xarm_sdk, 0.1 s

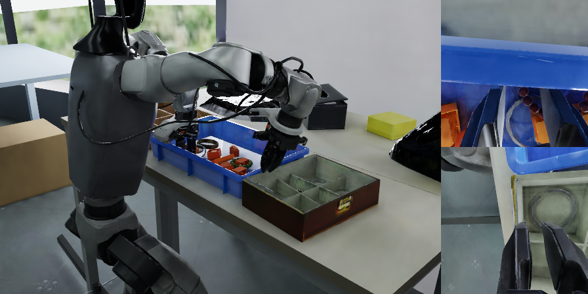R 183 -266 99, -14 30 -95, 98 -8 -17, 12. L 190 36 17, -1 1 -100, -14 99 1, 27. Camera -386 -800 454, 59 71 -37, 77 -64 0
right.set_servo_cartesian([183.1, -266.3, 98.9, -170.0, -16.2, 82.7])
right.set_gripper_position(121)
left.set_servo_cartesian([189.7, 35.8, 17.4, 179.5, -0.4, -171.8])
left.set_gripper_position(280)

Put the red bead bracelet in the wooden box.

right.set_servo_cartesian([183.2, -266.4, 98.8, -170.0, -16.2, 82.7])
right.set_gripper_position(118)
left.set_servo_cartesian([188.5, 35.8, 15.7, 179.8, -0.7, -171.7])
left.set_gripper_position(0)
